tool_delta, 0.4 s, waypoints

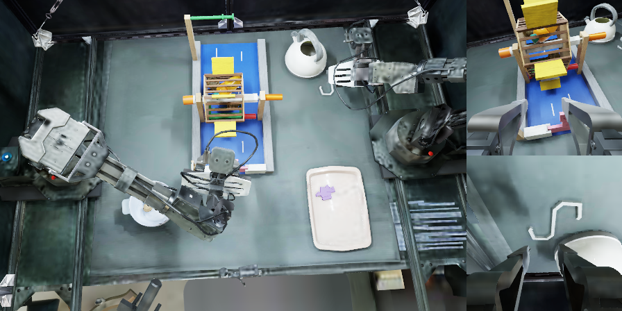R 304 906 534, -5 86 50, -100 -3 -6, 29. L -45 825 271, 3 51 86, 99 12 -10, 44. Camera 970, -1 95 32, 100 1 0

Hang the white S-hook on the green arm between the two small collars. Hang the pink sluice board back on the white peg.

R505494505502501500499 L468525502505506488501
